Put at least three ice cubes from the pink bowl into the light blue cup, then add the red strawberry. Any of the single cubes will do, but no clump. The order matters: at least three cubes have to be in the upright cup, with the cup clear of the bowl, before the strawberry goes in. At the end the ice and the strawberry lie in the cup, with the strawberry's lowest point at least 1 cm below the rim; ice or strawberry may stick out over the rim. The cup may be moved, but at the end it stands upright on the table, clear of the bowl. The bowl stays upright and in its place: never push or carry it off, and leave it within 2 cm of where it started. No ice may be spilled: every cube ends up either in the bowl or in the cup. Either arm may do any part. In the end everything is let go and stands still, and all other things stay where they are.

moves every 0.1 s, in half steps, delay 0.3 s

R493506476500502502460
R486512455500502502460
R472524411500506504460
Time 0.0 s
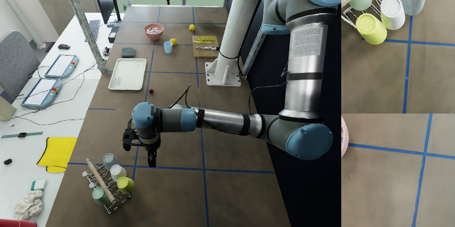C555 R490700723510599498492503600088 L477688329501600500498500600088

R460532376502508506490
R451538344502510508460
R444542326502510508468
R441546315502512508483
R441548311500512508486
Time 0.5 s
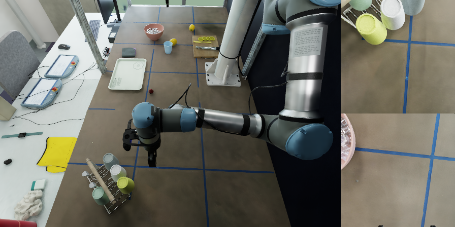C555 R487702714509600498494502600058 L477688329501600500498500600088

R441548309500512510488
R443548310500512510495
R448544328500510508500
R453540346502510508500
R462532380502508506500
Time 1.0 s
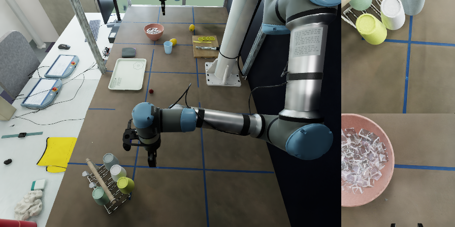C555 R478709687504600499500501600033 L477688329501600500498500600088

R472524407500506504500
R481514441
R488508465
R493504480
R498502490
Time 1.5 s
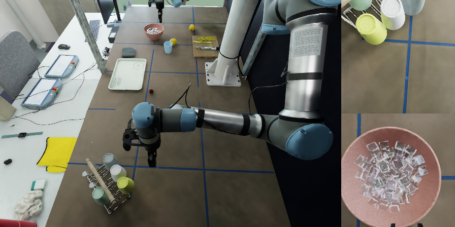C555 R472715666501600500505500600033 L477688329501600500498500600088

R498502494
hold
hold
hold
hold
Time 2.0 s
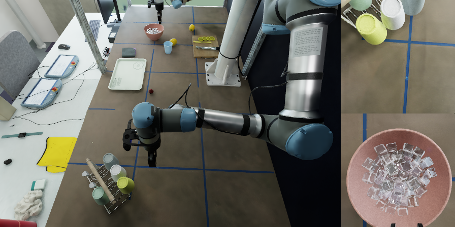C555 R471716663500600499505501600033 L477688329501600500498500600088

hold
R479514489502480500500
R461528478500462500500
R438546463500444500500
R424558453500432500500
R430568457500434500500
R440574463500440500500
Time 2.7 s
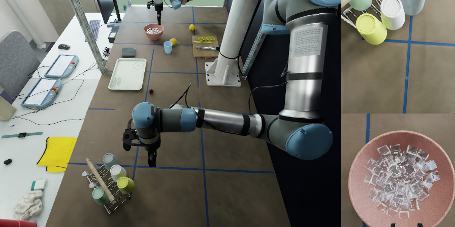C555 R469717661500600500499500600033 L477688329501600500498500600088

R459572474500458500500
R475568483500474500500
R488554491500486500500
R494542494500494500500
R498526498
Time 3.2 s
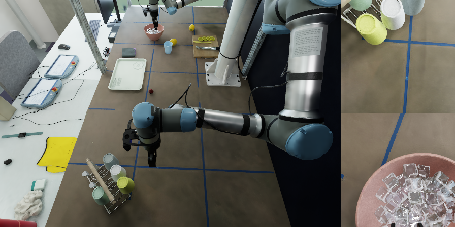C555 R459727656501600500469500595033 L477688329501600500498500600088

R498516498
R500508500500498500467
R500504500500500500467
R500502500500500500467
hold
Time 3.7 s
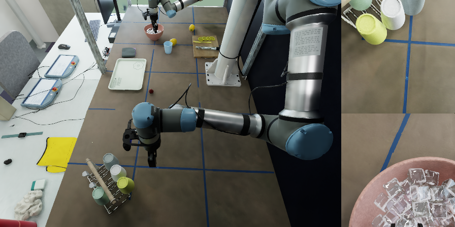C555 R458733655501600500464500593033 L477688329501600500498500600088

R500500500500500500474
R500500500500500500480
R500500500500500500480
R500500500500500500480
hold
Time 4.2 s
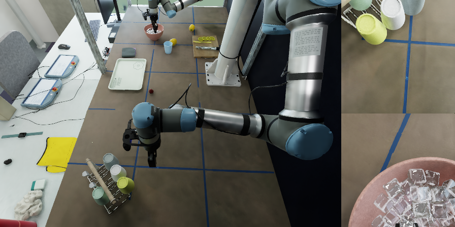C555 R458733655500600500464500593021 L477688329501600500498500600088

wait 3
R500474500
R502448498
R522422467
R541404436
R567422397
R588444368
R603468347
R611484337
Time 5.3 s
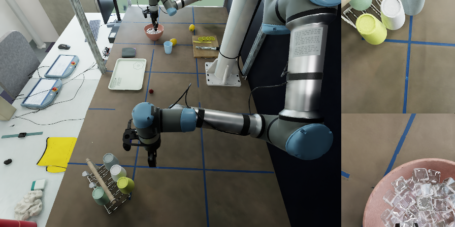C555 R460726651500600500464500593021 L477688329501600500498500600088

R612492333
R614498331
R605498343
R593498357
R575498388
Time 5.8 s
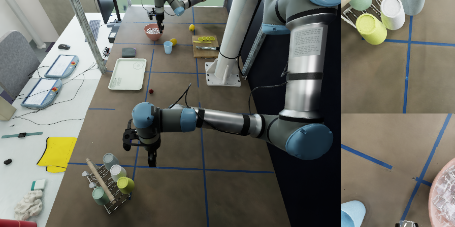C555 R475721629501600500464500593021 L477688329501600500498500600088

R556498415
R537498444
R522498467
R511498481
R506498492
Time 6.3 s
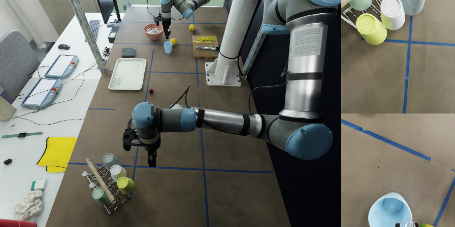C555 R488721609501600500464500593021 L477688329501600500498500600088

R502498496
hold
hold
hold
hold
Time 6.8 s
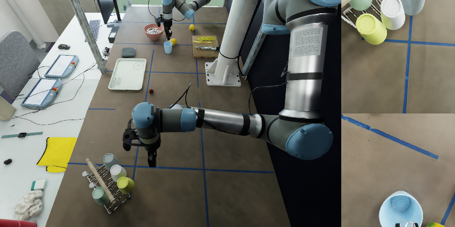C555 R490721606500600500464500593021 L477688329501600500498500600088

hold
R500518494
R501538488
R501560488
R502578490
R500584494
R500586498
R500580500
R502570502
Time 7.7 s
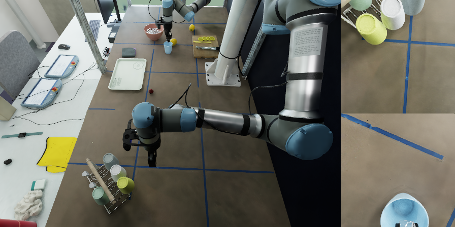C555 R490726605500600500464500593021 L477688329501600500498500600088

R502554502
R502542502
R502528502500500500514
R500518504500500500507
R500512504500500500507
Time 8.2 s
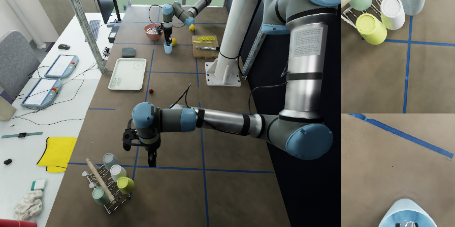C555 R490737604500600500464501593021 L477688329501600500498500600088

R500508504500500500507
R500506502500500500507
R502504502502500500495
hold
hold
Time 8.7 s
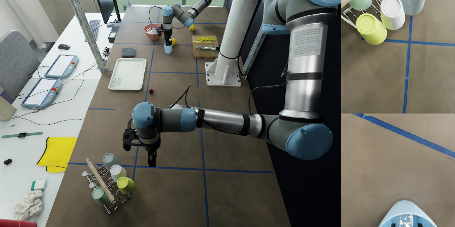C555 R490739604500600499464501593030 L477688329501600500498500600088

hold
hold
hold
hold
hold
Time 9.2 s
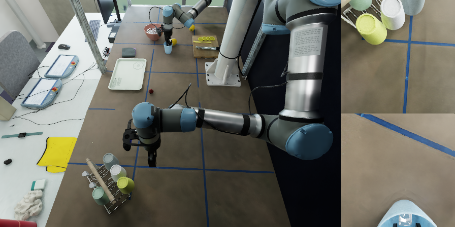C555 R490740605500600500464500593028 L477688329501600500498500600088

R498468498
R498440498
R492392510498500500506
R485352525498498500506
R463368574498496500506
R443396619498494500506
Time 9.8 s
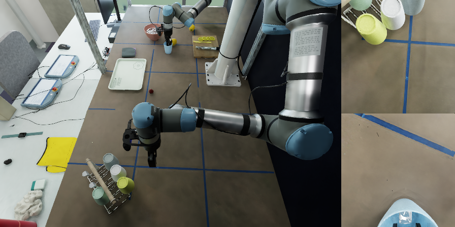C555 R490737605500600501464500593028 L477688329501600500498500600088

R427436658500492500500
R414468684500492500500
R409488696500492500500
R403500705500492500500
R404504707500490500500
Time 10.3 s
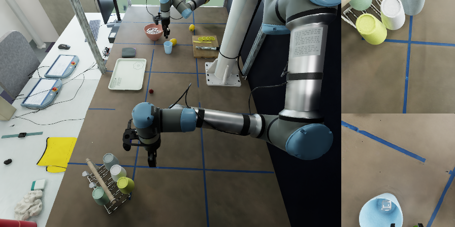C555 R484721616500600500462500593034 L477688329501600500498500600088

R404506709500490500500
R411506692500490500500
R418506678500492500500
R436504641500494500500
R451504610
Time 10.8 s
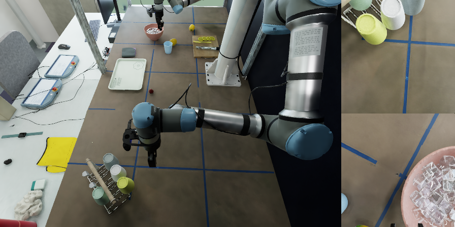C555 R469720646500600500458500591034 L477688329501600500498500600088

R467502572
R480500543
R489500525
R495500512
R496500506
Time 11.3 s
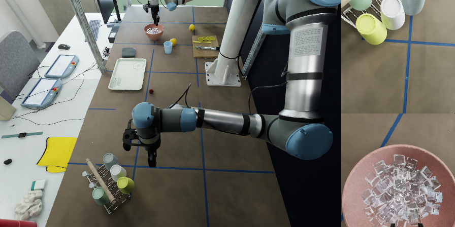C555 R460721666501600500455500589034 L477688329501600500498500600088

R498500504
hold
hold
hold
hold
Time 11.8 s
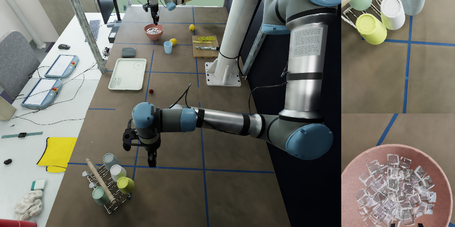C555 R459721668500600500455500589034 L477688329501600500498500600088

hold
R494518496
R486534493
R488552493
R490564490
R494564492
R496560494
R498546496
R500536496
R500522496
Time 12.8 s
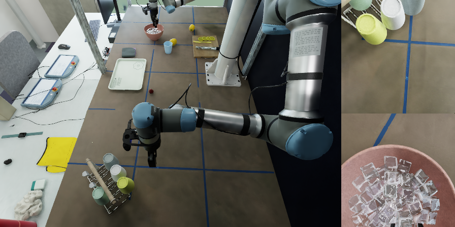C555 R458728668500600500455500589034 L477688329501600500498500600088

R500514496
R500508496500500500467
R500504496500500500467
R500502498500500500467
hold
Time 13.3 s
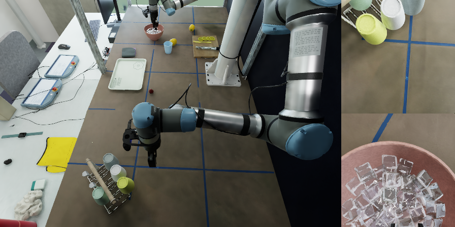C555 R458733668500600500455500589034 L477688329501600500498500600088

R500502498500500500474
R500502498500500500478
R500502498500500500478
R500500498500500500478
hold
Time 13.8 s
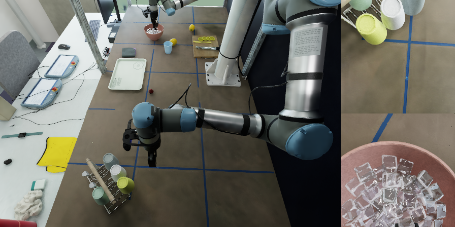C555 R457733668500600500455500589022 L477688329501600500498500600088

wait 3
R502474500
R502448498
R518422465
R535404434
R557422393
R576442362
R589468340
R594484327
R598492321
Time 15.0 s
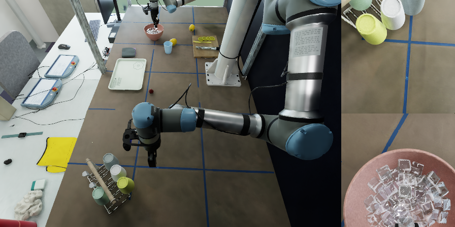C555 R461723660500600500455500589022 L477688329501600500498500600088

R600496317
R598498315
R598498317
R590498334
R581498350
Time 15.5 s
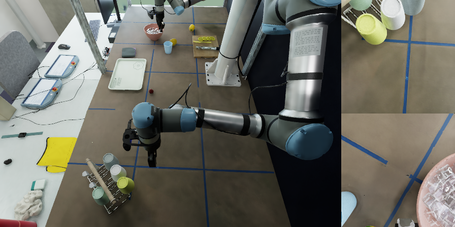C555 R474721634500600500455500589022 L477688329501600500498500600088

R565498383
R548498410
R531498442
R518498467
R509498484
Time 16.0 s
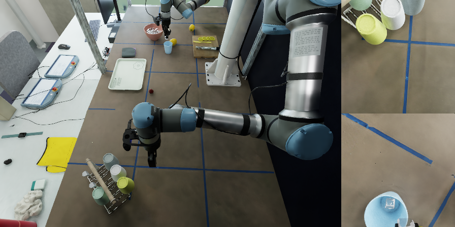C555 R487721610500600500455500589022 L477688329501600500498500600088

R506498492
R502498496
hold
hold
hold
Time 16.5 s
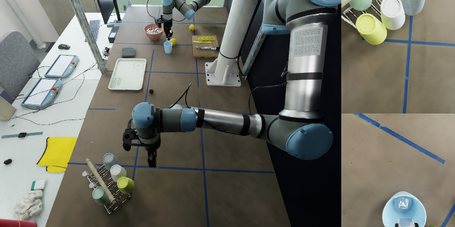C555 R490721605500600500455500589022 L477688329501600500498500600088

hold
R502518504
R504538506
R504560506
R504580506
R504584504
R502586504
R502576504
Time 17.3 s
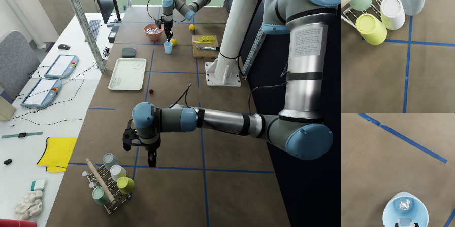C555 R490724605500600500455500589022 L477688329501600500498500600088

R502568504
R502552504
R500540502
R500526502500500500514
R500516502500500500506
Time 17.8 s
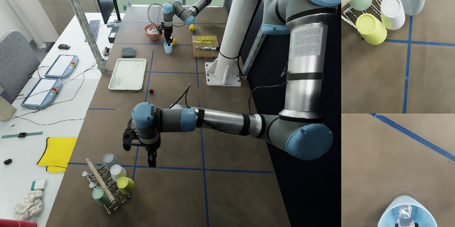C555 R491735605500600500455500589022 L477688329501600500498500600088

R500510502500500500506
R500506502500500500506
R500506502500500500506
R500504502500500500495
hold
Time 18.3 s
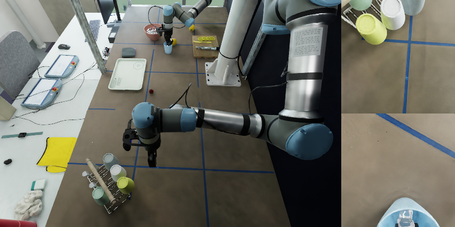C555 R491739605500600500455500589027 L477688329501600500498500600088

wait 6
R500472500
R500444500
R494398508500500500506
R487358519500500500506
R457372558500498500506
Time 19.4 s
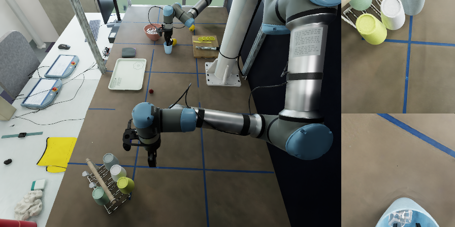C555 R491739605500600500455500589028 L477688329501600500498500600088

R430394595500496500506
R406434631
R389464653500494500500
R380486668
R376498674
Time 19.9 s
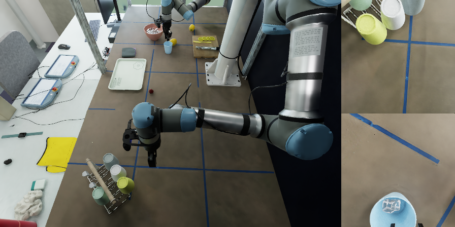C555 R486723611500600500454500589034 L477688329501600500498500600088

R374502676498496500500
R374504676498496500500
R385504664
R395504647500494500500
R417502616
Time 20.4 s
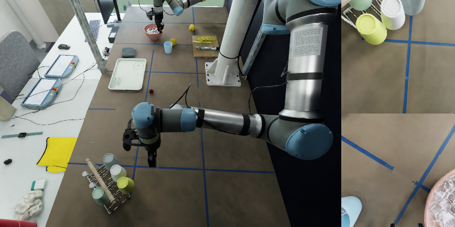C555 R469720635500600500452500588034 L477688329501600500498500600088

R436502587
R459500556
R474500533
R485498517
R490498508
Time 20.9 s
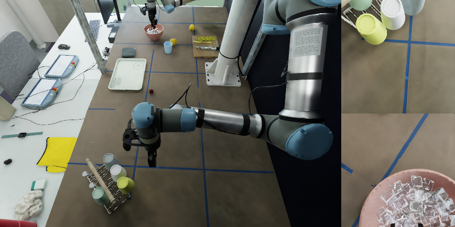C555 R455721656501600500450500587034 L477688329501600500498500600088

R494498504
R496498502
hold
hold
hold
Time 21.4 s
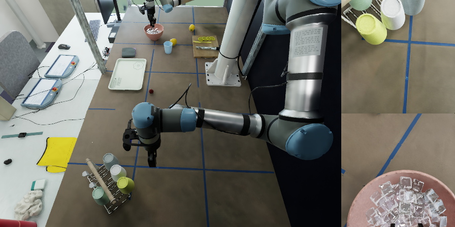C555 R452721659501600500450500587034 L477688329501600500498500600088

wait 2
R494518494500504500500
R488534491500506500500
R488552491500506500500
R492566490
R496566494
R498562496
R500550498
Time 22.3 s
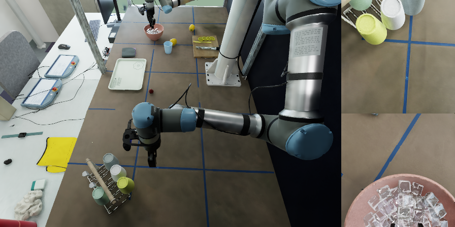C555 R451724658500600500451500587034 L477688329501600500498500600088

R502538498
R502526498
R502516498
R502510498500500500467
R502506498500500500467
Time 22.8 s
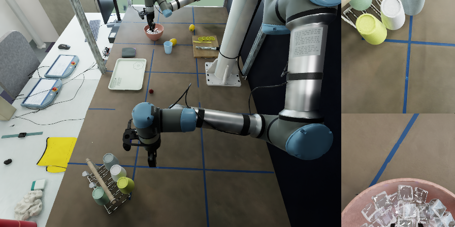C555 R450732658500600500452500588034 L477688329501600500498500600088

R502504500500500500467
hold
R502502500500500500474
R502502500500500500480
R502502500500500500480
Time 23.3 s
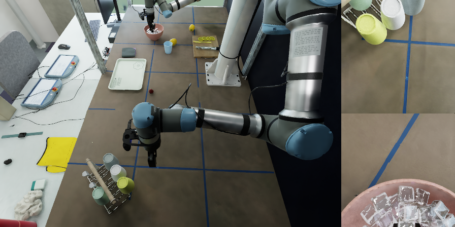C555 R450733657500600500452500588024 L477688329501600500498500600088

R502500502500500500480
R502500502
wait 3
R502470500
R502440498
R530418463
R555402427
R587422386
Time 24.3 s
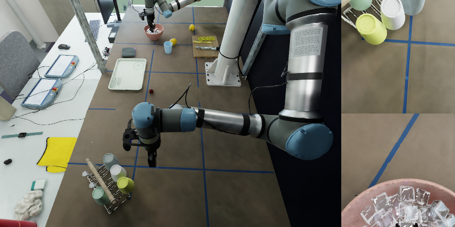C555 R451733657500600500452500588020 L477688329501600500498500600088

R609446357
R625468338
R632484328
R638492321
R640496319
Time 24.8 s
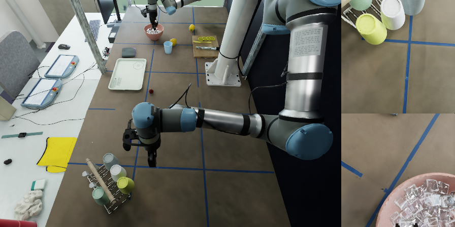C555 R459722645500600500452500588020 L477688329501600500498500600088

R630496332
R619498346
R594496377
R572496405
R547496438
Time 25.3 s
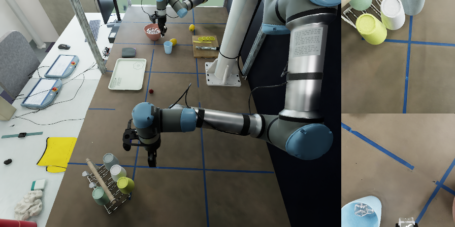C555 R479721619500600500452500588020 L477688329501600500498500600088

R526496463
R513496481
R506496490
R502496496
R502496498
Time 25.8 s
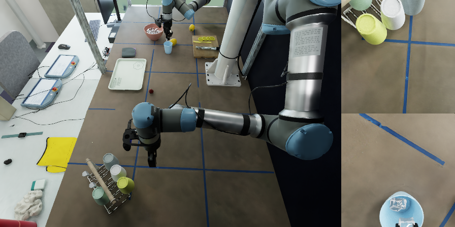C555 R490721606500600500452500588020 L477688329501600500498500600088

hold
hold
hold
hold
hold
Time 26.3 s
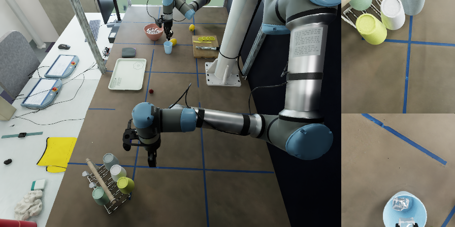C555 R490721605500600500452500588020 L477688329501600500498500600088

hold
R502518504 L497508524500500500468
R508534508 L494516550500500500468
R508554506 L488532597500502500468
R506570506 L484546635
R504574504 L482556663500502500481
R502574502 L480564683500502500495
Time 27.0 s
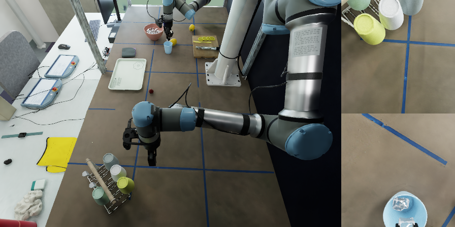C555 R490722605500600500452500588020 L476689332501600500498500600082

R502564502 L479566693
R502556502 L477568699500504502500
R502542502 L477568701
R500532502 L479568703
R500522502500500500514 L479568703
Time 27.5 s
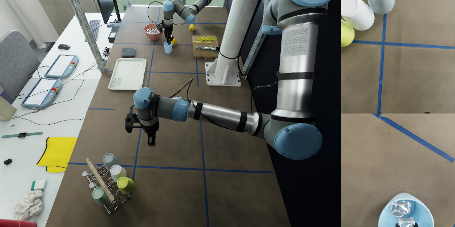C555 R491732605500600500452500588020 L474697355502600500499500600056

R500514502500500500507 L480568705500504500500
R500480502500500500507 L478568705
R500450502500500500507 L478568705
R505404522500500500507 L477570703
R508368542500500500495 L479570703500502502500
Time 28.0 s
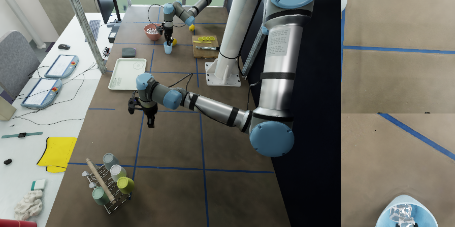C555 R491736605500600500452500588020 L470707385501600500501500600056

R520374591 L479570703
R530394635 L479570703500504502500
R538420670 L479570703
R543440694 L479570703
R546452706 L477570703
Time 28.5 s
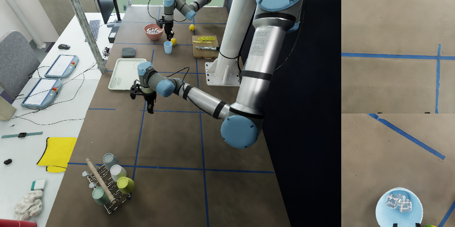C555 R492723610500600500452500588027 L467718416501600500502500600056

R546458710 L477570703500504500500
R548462712 L477570701
R548464712 L479568701
R545468696 L480562683
R540470678 L484556667
